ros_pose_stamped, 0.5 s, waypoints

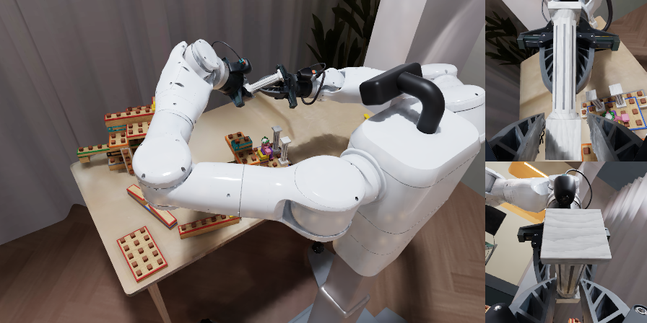R 464 -8 367, 14 96 26, 86 -25 45, 20. L 475 21 360, 13 -74 -66, -87 24 -44, 41. Camera -238 542 957, 57 -40 -71, -58 -82 0
right_pose: {position: {x: 0.4644, y: -0.0083, z: 0.3675}, orientation: {x: -0.351, y: -0.497, z: -0.706, w: 0.361}}
right_gripper: {position: 0.0197}
left_pose: {position: {x: 0.4746, y: 0.0209, z: 0.3602}, orientation: {x: 0.484, y: -0.771, z: 0.384, w: 0.156}}
left_gripper: {position: 0.0412}

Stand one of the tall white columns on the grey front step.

right_pose: {position: {x: 0.4637, y: -0.0077, z: 0.3679}, orientation: {x: -0.351, y: -0.497, z: -0.707, w: 0.361}}
right_gripper: {position: 0.0000}
left_pose: {position: {x: 0.4653, y: 0.0560, z: 0.3796}, orientation: {x: 0.469, y: -0.787, z: 0.372, w: 0.149}}
left_gripper: {position: 0.0422}
